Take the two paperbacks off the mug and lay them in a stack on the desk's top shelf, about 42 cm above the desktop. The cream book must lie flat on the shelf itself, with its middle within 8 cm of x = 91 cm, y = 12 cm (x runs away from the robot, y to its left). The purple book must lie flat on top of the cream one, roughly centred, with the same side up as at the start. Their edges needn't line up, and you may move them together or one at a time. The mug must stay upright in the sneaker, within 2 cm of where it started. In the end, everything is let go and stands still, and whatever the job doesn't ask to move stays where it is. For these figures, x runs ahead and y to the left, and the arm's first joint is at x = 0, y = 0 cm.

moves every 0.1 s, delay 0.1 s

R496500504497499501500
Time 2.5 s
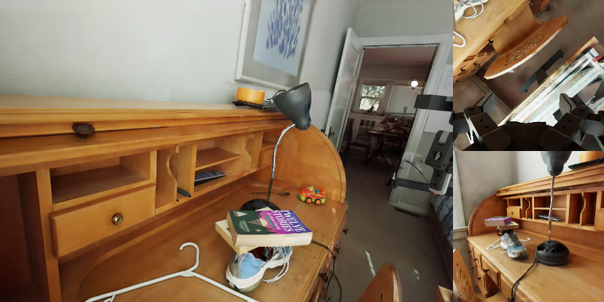C514 R603531341502600498598498521085

R493501507493497502500
R484503515485494506500
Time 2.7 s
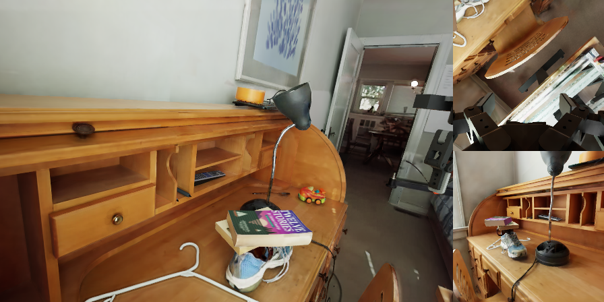C514 R602531342502600497598499522085

R478505520478491509500
R472508526473490516500
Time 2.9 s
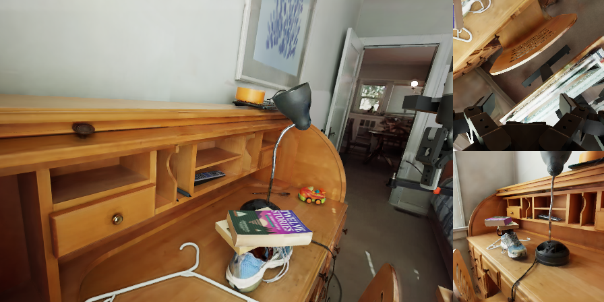C514 R599531345498599487597505526085

R470509528471490521500
R470511528472493527500
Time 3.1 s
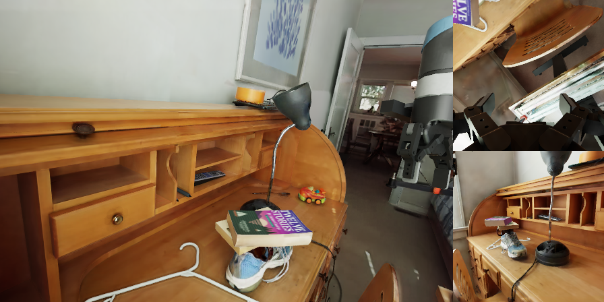C514 R593532351486593465592525530085

R471512527473494529500
R474514524478499532500
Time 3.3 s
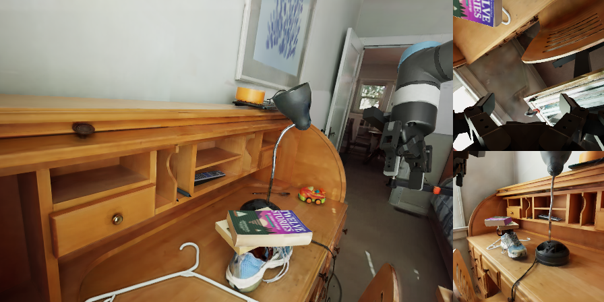C514 R588534355475585453587541529085

R476514523480502534500
R478515520485507535500
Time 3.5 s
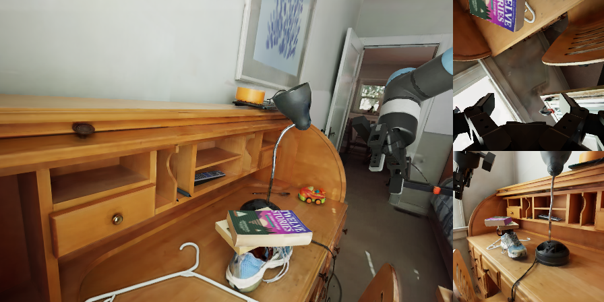C514 R583536359460571442576561522085

R480517519487509536500
R482519516492515535500
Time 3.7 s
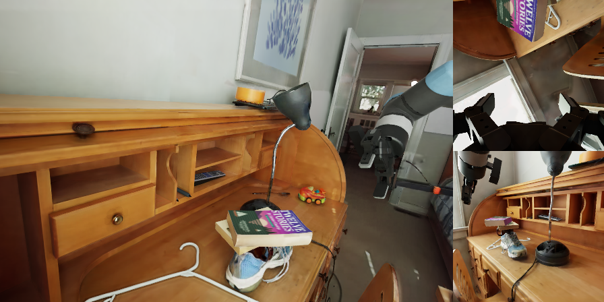C514 R578539364439550438556582511085

R484520516494518535500
R486522513498524531500
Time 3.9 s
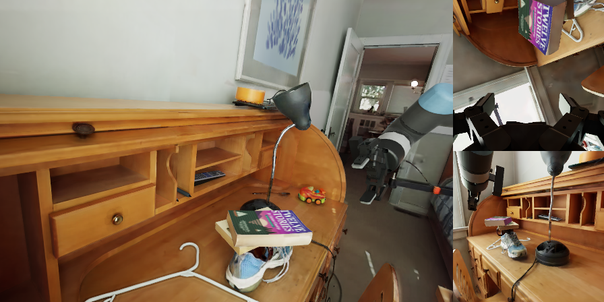C514 R576541366427536442542591504085

R488524513499526529500
R490528511502531523500
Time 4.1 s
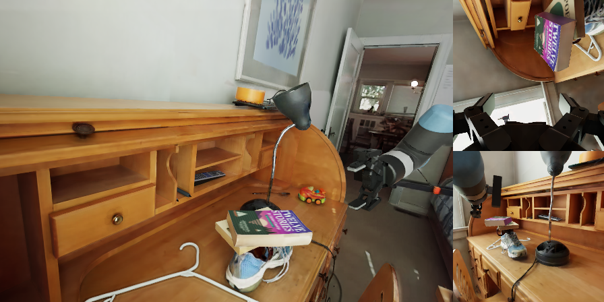C514 R573546369411516458519598497085

R492530511504533519500
R495530507505533510500
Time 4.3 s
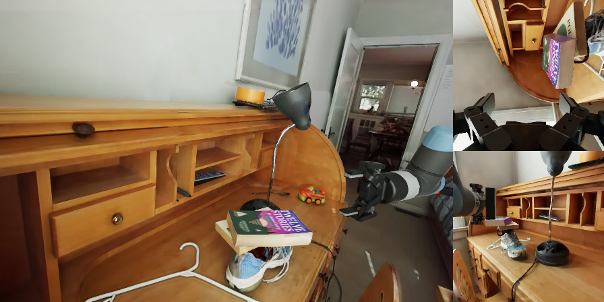C514 R571550371404506472508600497085

R497529506504531505500
R499521502501523501500
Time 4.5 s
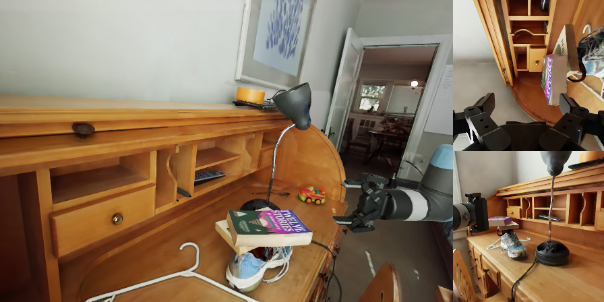C514 R570556372400500498500600500085

R500516502500516500500
R500508499500507500500
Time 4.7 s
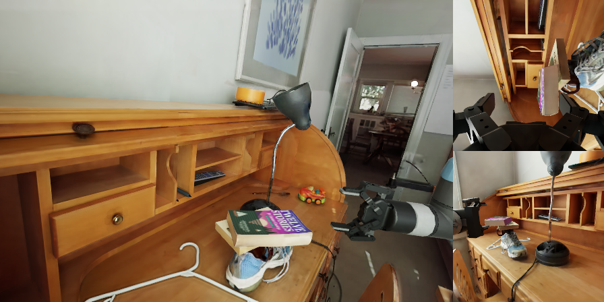C514 R570559373400500508500600500085

R500505498
R500500498
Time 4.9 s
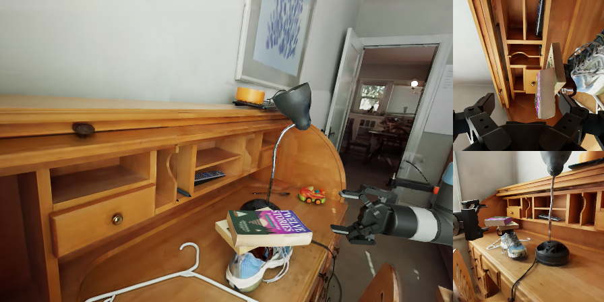C514 R570560373401500512500600501085

R500500498
R500500498
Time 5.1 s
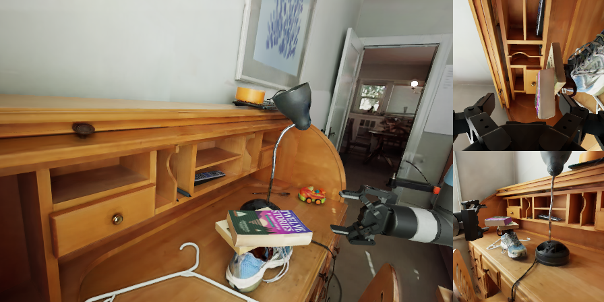C514 R570560373401500512500600500085

hold
hold
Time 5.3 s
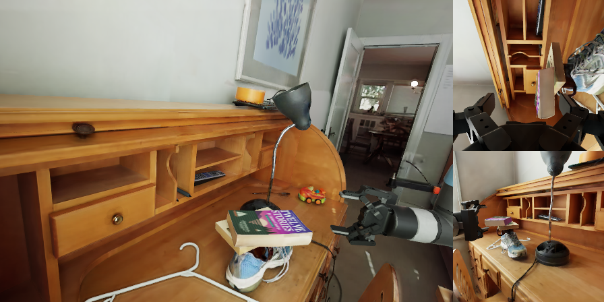C514 R570561373401500512500600500085

hold
R498506500500499500500
R495513500
R484525502499494500500
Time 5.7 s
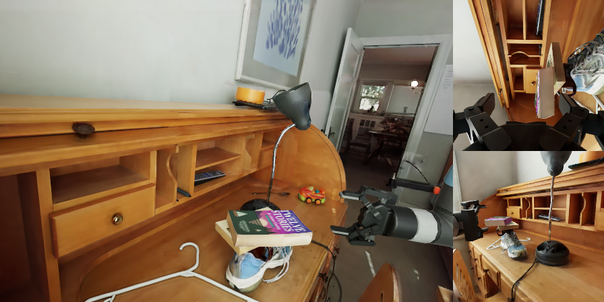C514 R570561373401500511500600500085

R474533504499490500500
R460530506499489500500
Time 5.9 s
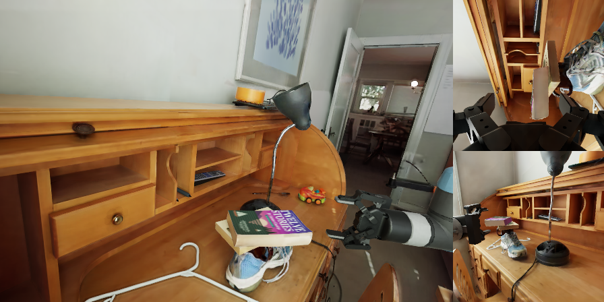C514 R565567374400500505500600500085

R453521505499491500500
R455511503499495500500
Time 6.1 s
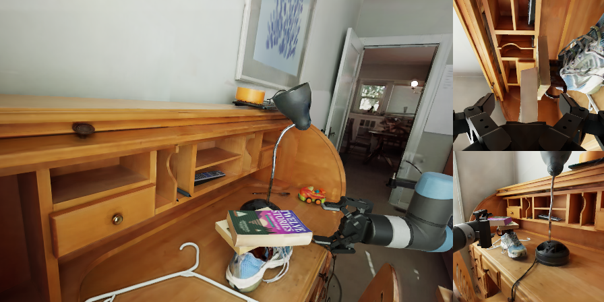C514 R557571375400499500499600501085

R462507500
R472504499
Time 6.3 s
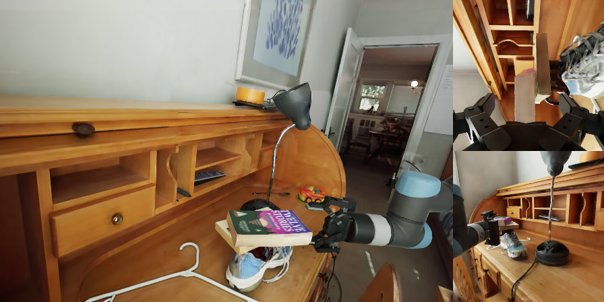C514 R552572375400499497499600500085

R476504499
R481505500
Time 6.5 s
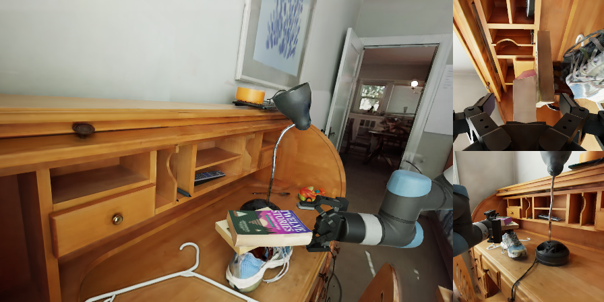C514 R546571375400499497499600500085

R482505500
R489505500
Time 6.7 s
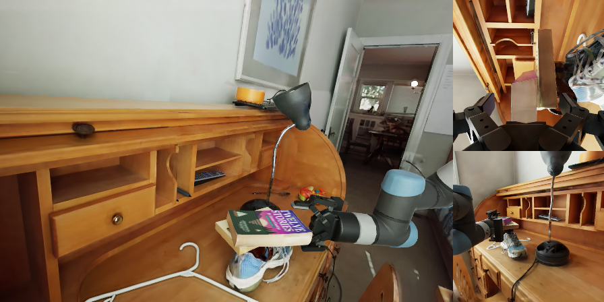C514 R542571375400499497499600500085

R495505500
R500505500
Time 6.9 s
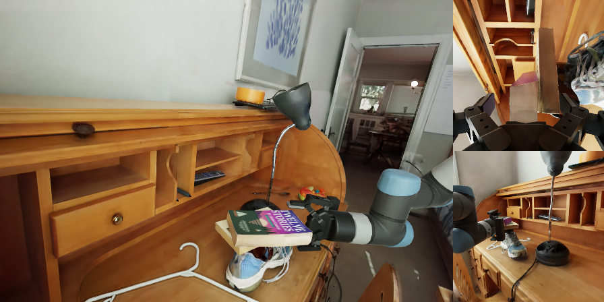C514 R541571374400499497499600500085

R500505500
R500503500
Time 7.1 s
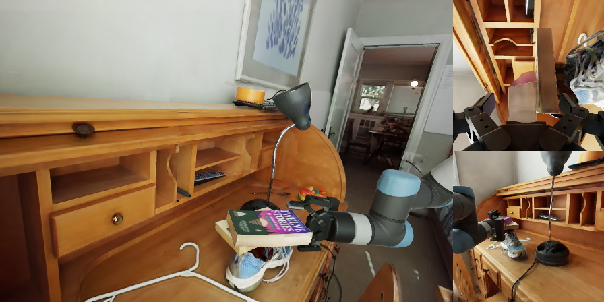C514 R541572374400499497499600500085

hold
hold
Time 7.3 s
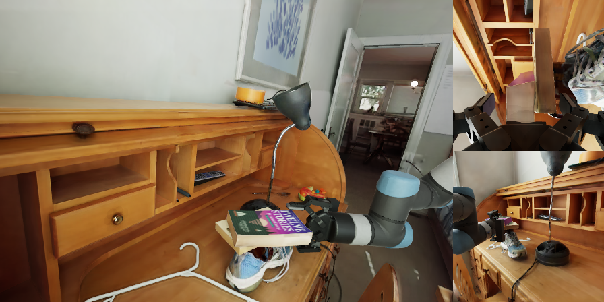C514 R541572374400500497500600500085

hold
R500500500500500500460
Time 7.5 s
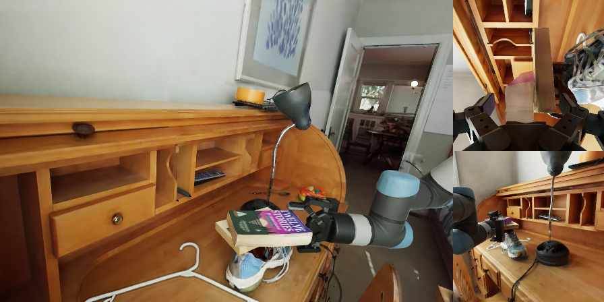C514 R541573374400500497500600500085

R500500500500500500460
R500500500500500500460
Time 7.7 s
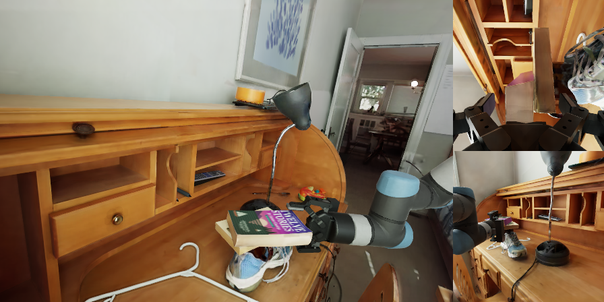C514 R541573374400500497500600500071

R500500500500500500460
R500500500500500500460
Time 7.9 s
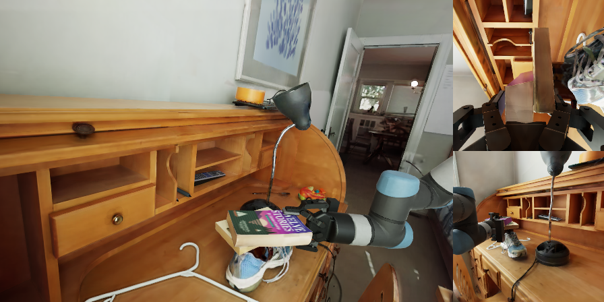C514 R541573374400500497500600500051

R500500500500500500460
R500500500500500500460
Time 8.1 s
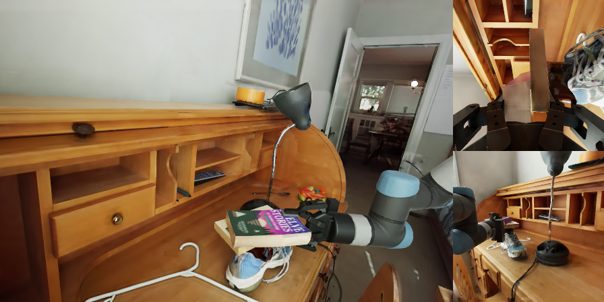C514 R541573374400500497500600499045

R500500500500500500460
hold
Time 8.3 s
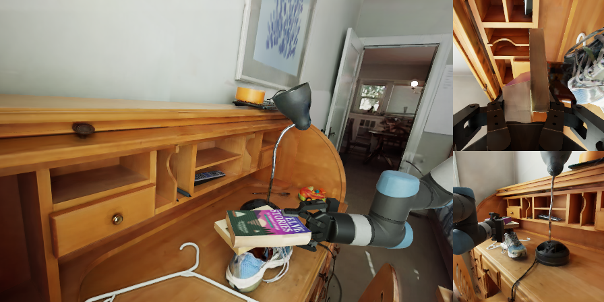C514 R541573374400500497500600499045

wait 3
R500494500
R500488500
R499472500
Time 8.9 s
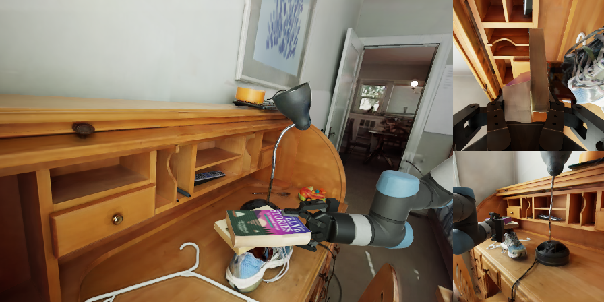C514 R541572374400500497500600499045

R499460500
R498442500502501500490
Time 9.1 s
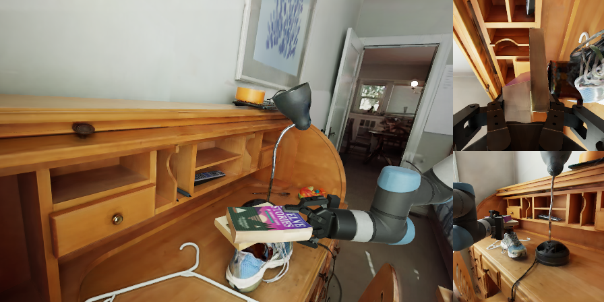C514 R541566374400500497500600498045

R497432499502502500490
R495422499502506500490
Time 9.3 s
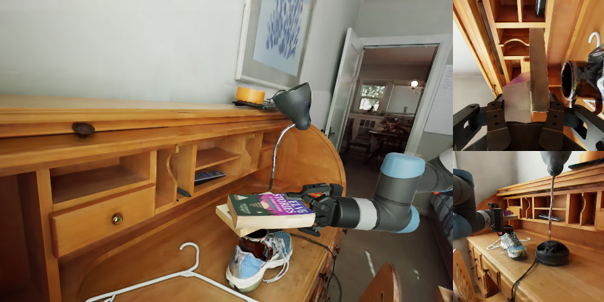C514 R541558374400500498500600498045

R493419499502510501490
R490418499502515501490
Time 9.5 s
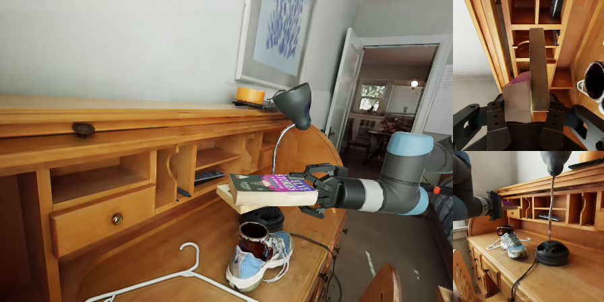C514 R539542374400501504501600498045

R488418499502517501490
R484419499501519500490
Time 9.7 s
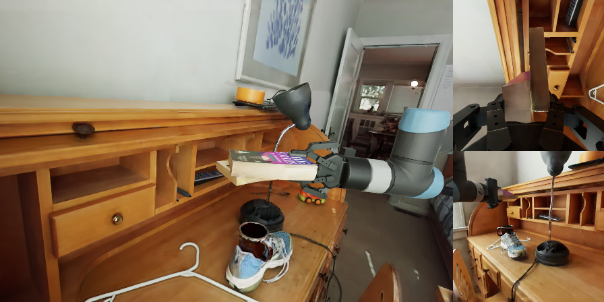C514 R537528374401501515500600498045

R481419499502520500490
R474422501502521501490
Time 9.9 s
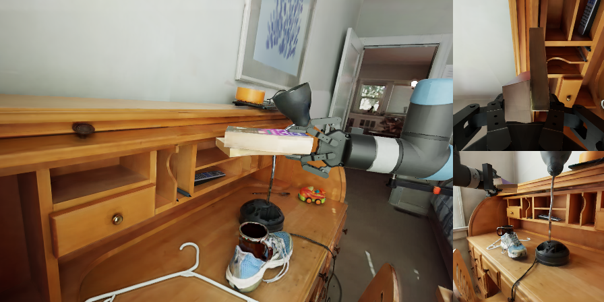C514 R534515375404502527501600498045

R469424503502521501490
R456434508501519501490
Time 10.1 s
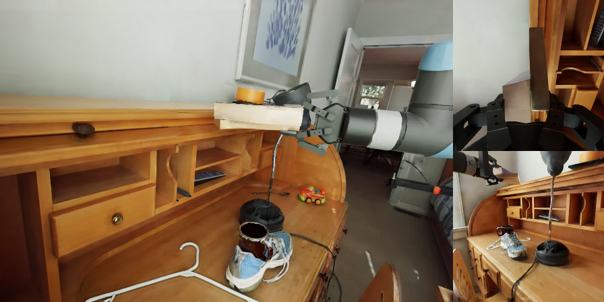C514 R528502376409501540501600499045

R448444512501518501490
R437468519501514501490
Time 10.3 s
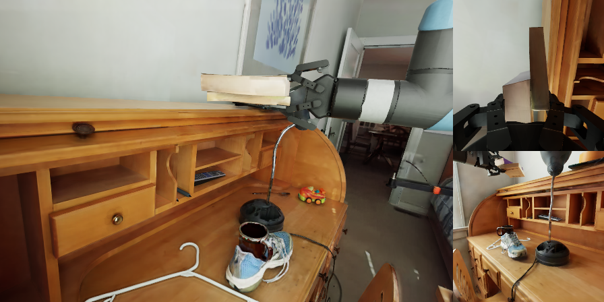C514 R519492378414501551501600499045

R434485523501511501490
R435507527500506500490
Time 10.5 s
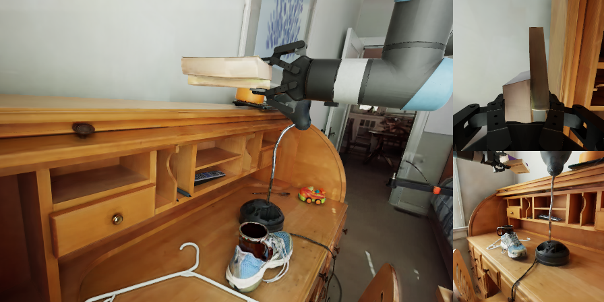C514 R507488382418500557500600500045

R440518527500503500490
R454526524
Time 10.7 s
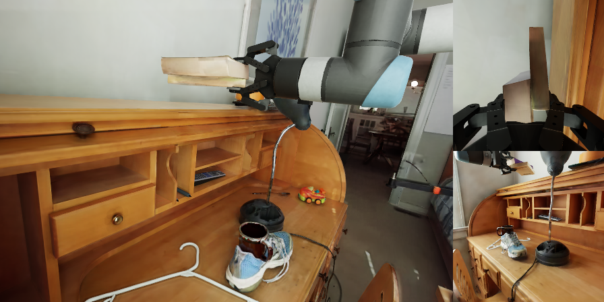C514 R495491387420501559500600500045

R464527520
R480522512
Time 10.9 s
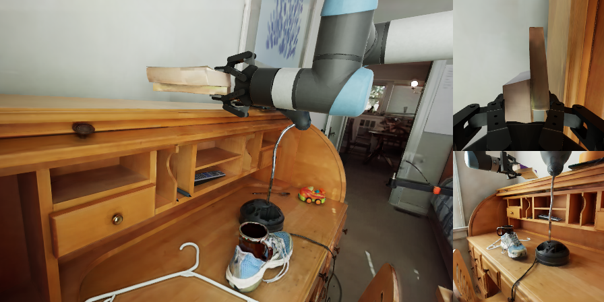C514 R488497391420501559501600500045

R487517508
R495511503
